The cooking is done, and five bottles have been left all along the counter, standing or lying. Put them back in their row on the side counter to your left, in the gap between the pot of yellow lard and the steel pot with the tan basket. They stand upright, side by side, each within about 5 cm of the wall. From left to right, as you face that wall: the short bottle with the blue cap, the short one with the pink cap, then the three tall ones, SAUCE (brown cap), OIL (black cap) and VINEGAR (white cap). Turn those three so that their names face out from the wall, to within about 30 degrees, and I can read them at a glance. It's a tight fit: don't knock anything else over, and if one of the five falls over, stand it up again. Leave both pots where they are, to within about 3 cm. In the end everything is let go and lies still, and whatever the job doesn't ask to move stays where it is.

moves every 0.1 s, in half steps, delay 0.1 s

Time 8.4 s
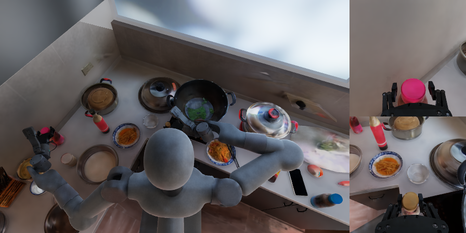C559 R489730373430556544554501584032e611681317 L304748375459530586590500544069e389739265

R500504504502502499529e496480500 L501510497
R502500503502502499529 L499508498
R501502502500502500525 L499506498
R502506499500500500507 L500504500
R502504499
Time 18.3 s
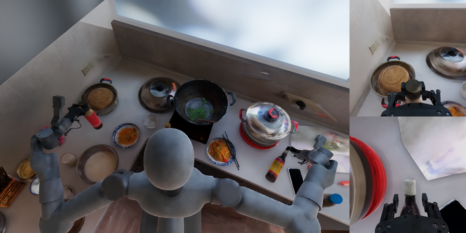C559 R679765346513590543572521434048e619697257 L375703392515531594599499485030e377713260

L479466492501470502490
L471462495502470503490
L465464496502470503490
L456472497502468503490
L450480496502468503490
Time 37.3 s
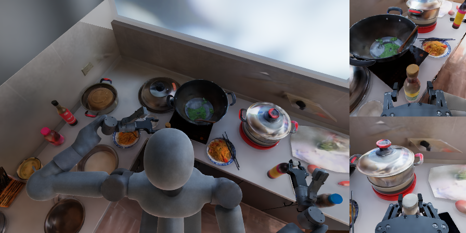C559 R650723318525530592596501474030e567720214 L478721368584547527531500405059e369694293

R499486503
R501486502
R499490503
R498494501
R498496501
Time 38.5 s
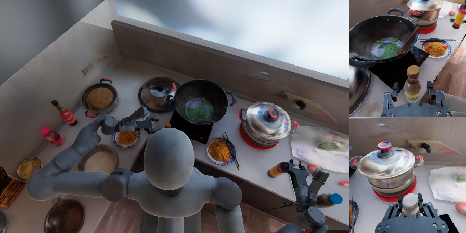C559 R650721318525528593596500474030e566721214 L479721369584546528531500405059e369692295

L545532507
L546534506
L545532507
L535528507
L525524503
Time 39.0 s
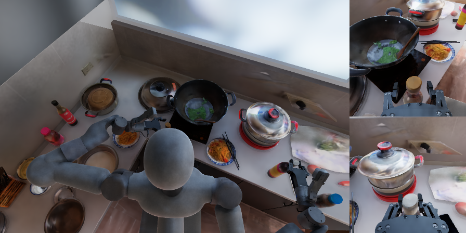C559 R650721318525528593596500474030e566721214 L490727371584546527531500405059e371686305

L515516502
L510512501
L504508502498500501460
L500508500498500501460
L500506500498500501460
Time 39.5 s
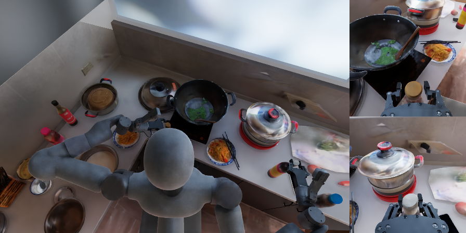C559 R650721318525528593596500474030e566721214 L493729372584546527531500405032e373684310

L499506498498500501468
L499506498500500500468
L499506498500500500468
L499498498
L499488498
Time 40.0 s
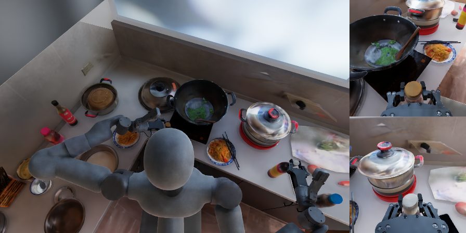C559 R650721318525528593596500474030e566721214 L493729372584546527531500405032e373684309

L500466500
L502444499
L504440502
L502450503
L502468503
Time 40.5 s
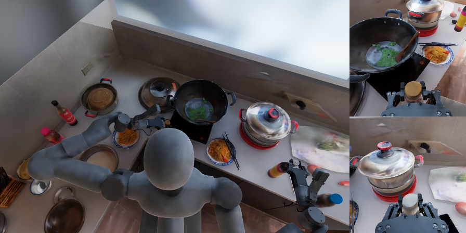C559 R650721318525528593596500474030e566721214 L492721371584548526531498405032e373683308

L502482503
L501490502
L501490502
L501490502
L501490502
L501492502
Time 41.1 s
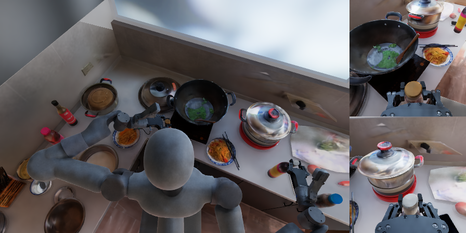C559 R650721318525528593596500474030e566721214 L492719372584547527531499405032e373682308

L501496502
hold
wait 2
R490496506500496500490 L492490503
R480492510500490500490 L484482505
R458482524500480500490 L462466514501496502490
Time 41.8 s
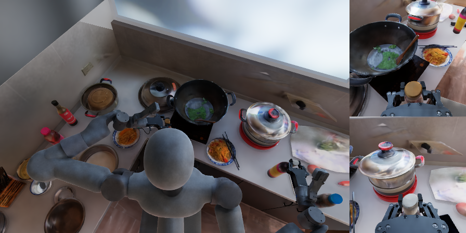C559 R647720319522528593597500477030e568720214 L491717372584547526530499405032e372683306

R443474533500472500490 L444454521
R419464544500462500490 L421446535502494499490
R402462552499456498490 L404450543502492499490
R393462555499454498490 L390464547502488499490
R389464553500456500490e547496518 L387476545501488497490
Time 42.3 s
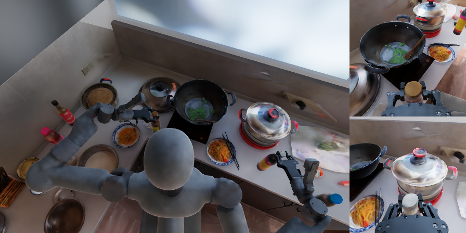C559 R626712330490528595599500511030e575716215 L470706380582548530534500406032e370689297

R385468550498456501490e549500521 L380490538499486498490
R383468550500456500490 L377498530499482498490
R381472544500454500490 L375502515501476497490
R380478538500454500490 L373504501501472497490
R378486531498454501490 L374504487501466497490
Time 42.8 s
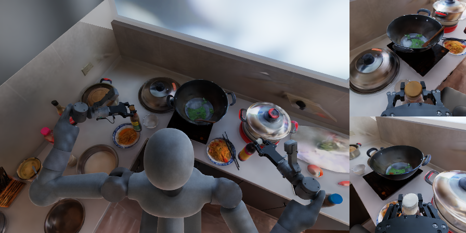C559 R595704341453528584587499549030e588714222 L438706385576548544550500413032e370701284

R375490526498454501490 L376506479499464498490
R373496516498452501490 L379506472501464497490
R375500507498450501490 L379508472502464499490
R376508502498450501490 L376512471500462500490
R376512497498452501490 L374514475499462498490
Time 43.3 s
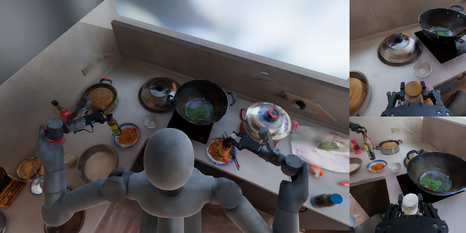C559 R563703345423529556559499581030e603710233 L406708379557547567576501435032e375715268

R378518494498454501490 L369516483499464498490e519502451
R381520494498454501490 L369518490499466498490e512490462
R384526499497458502490 L368524500497468499490
R386528503497462502490 L368524507497472499490
R394532515497470499490 L371522517500474500490
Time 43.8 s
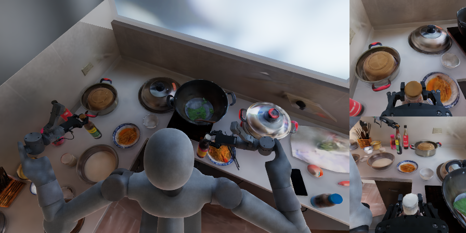C559 R533708345407529523524499597030e616702254 L371713377536547581592500460032e377715261

R400534525497476499490 L377522522500476500490
R408536538496484500490 L381524529497480499490
R418536549496488500490 L386522533499482498490e477464538
R426538558497494499490 L392522535499484498490
R430540565 L395528532497486499490
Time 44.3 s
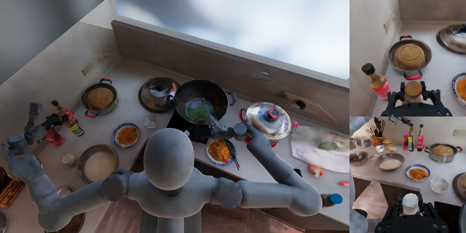C559 R510716356405529511511499599030e622690283 L340718384520546586597500477032e373710268

R443540557496502498490 L404524534497488499490
R457538548 L414522535497488499490
R472534534 L432520531500490500490
R482530523e484484538 L442520524500492500490
R491528513498502501490e490484522 L452520518
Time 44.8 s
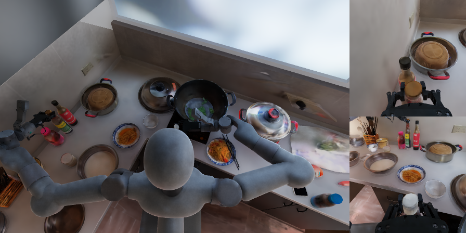C559 R499724366405529511511500599030e618684303 L319723392512546588599500487032e369702281

R498522508 L461520517497496499490
R501516506 L474520511
R500512504 L484522505497496502490
R501508502500502500530 L493520504
R503508501499502498530 L499518503
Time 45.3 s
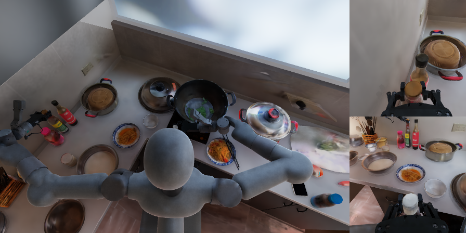C559 R499726367405528512512500599033e617683306 L313727394509547588599500489032e369697288

R503510501499500498525 L499514503
R504512502498500497507 L499510503
R504512502 L501506502500500500518
R502510499 L501504502499500498518
R502508499 L501504502499500498516
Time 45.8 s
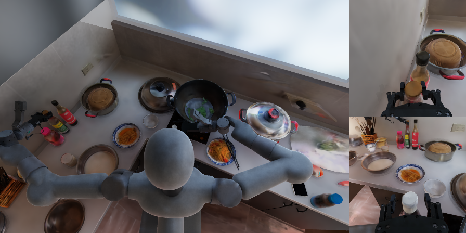C559 R499727368405529512512500599058e617683306 L312728394509546588599500489046e369697288

R502506499 L502508499
L501510497
L502508499
L502506499
hold
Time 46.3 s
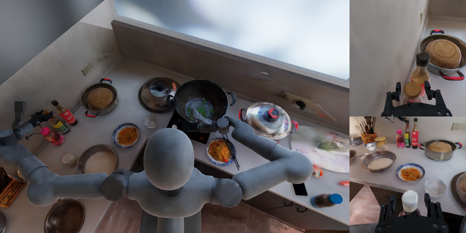C559 R499727368405529511512500599058e617683306 L313729394510547588599500489049e369697288

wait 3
Le500512500
Le501528502
L500490504e504546507
L501490506e507562519
L504508502e510568527
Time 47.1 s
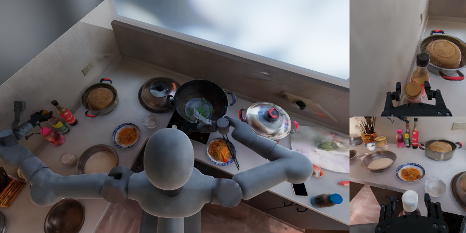C559 R499727367405529511512501599058e617683306 L312728394509547588599501489049e369702289

L506508506e509552525
L510502513
L510502513
L506514506
L504518502494502501500
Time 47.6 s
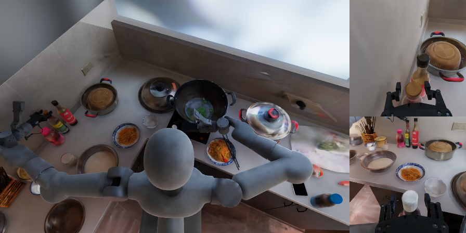C559 R499727367405529511512501599058e617683306 L312727394509545589599500490049e370708291

L504516502494502501500
L504514502
L501510502
L501506502
hold
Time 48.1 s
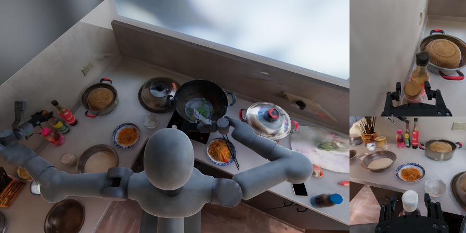C559 R499727367405529511512501599058e617683306 L313729394510547588599500489049e370708292

hold
hold
hold
hold
hold
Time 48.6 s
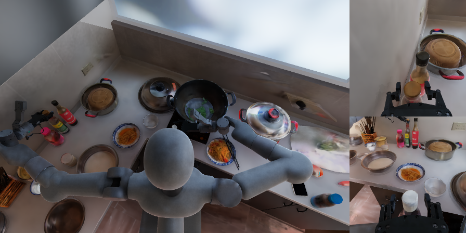C559 R499727367405529511512501599058e617683304 L313729395510547588599500489049e370708291

R509494499 L500498496
R520488497 L499494491
R545474496501504502500 L499486484
R561466492501506502500 L501482478
R572470490499512506512 L505474478503500501500
R574474487497516507512 L508470479504502500500
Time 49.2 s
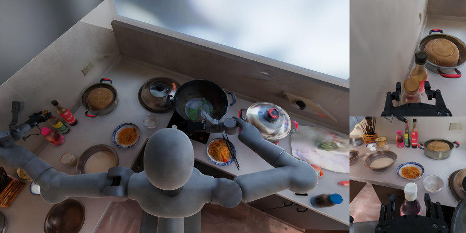C559 R511722365405528514515502599063e620687291 L313725390510547588599501489049e370709289

R583482479496520509508 L529458494511506498509e502510477
R588482475497524511500 L546450506514510500509e504514476
R592488473495528510500 L573450525518516503506
R592488473497528511500 L594442545523518500500
R593490472499530510500 L609444554525522499500
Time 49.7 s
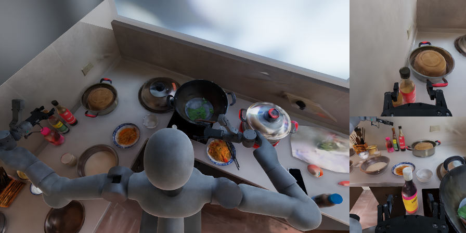C559 R533720358408522532535508593070e619698261 L328712394520534592598503478058e371714286

R597494470498530508500 L617450554528524499500
R602496467499532506500 L621462550525526499500
R607500464499534503500 L626468544523528495500e506516501
R611502459498536501500e414536403 L631476536520528494500e506514501
R616504458499536498500e412532416 L633492528517530497500
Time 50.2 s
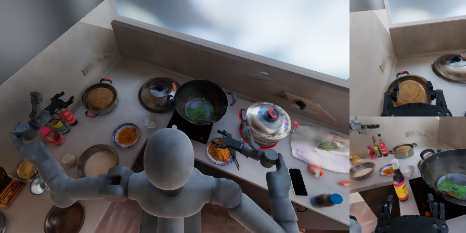C559 R559721349420520556559513580070e603707233 L360701407543512590590507456058e374721287

R622500457500538496500 L637496518516532495500
R624504453497538492500 L638498510515532493500
R626510449498538489500 L639504500512534493500
R625510448497538488500e434510463 L638510494510534494500
R626510445494540487500e441510471 L638516487508536495500
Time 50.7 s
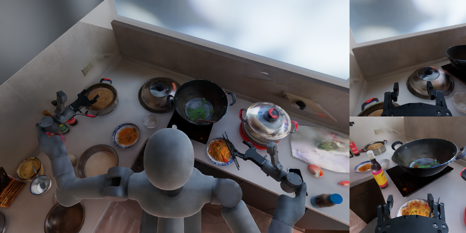C559 R590723336443527578582509557070e585710218 L395701408568499574573510433058e376726290

R625508443494540487500 L638520480506536494500e505510511
R623510440492538486500 L635522475504536495500e502504511
R622512438490538487500 L631526472502536499500
R621514436490540487500e472504489 L630526466500536500500
R620514435489540490500e475510494 L628524463498536501500
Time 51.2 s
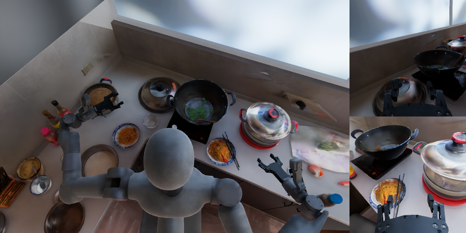C559 R622727321476540589597502525070e575709213 L430707402588496548548510413058e378729294

R619510433490540492500 L626526459497538502500
R617512431490542492500 L622526457496538505500
R614516426490542495500 L617526453495538510500e504492545
R612518426491542496500e495514503 L615524450496538512500e505488549
R610518424490542499500e501522506 L610524446494538518500
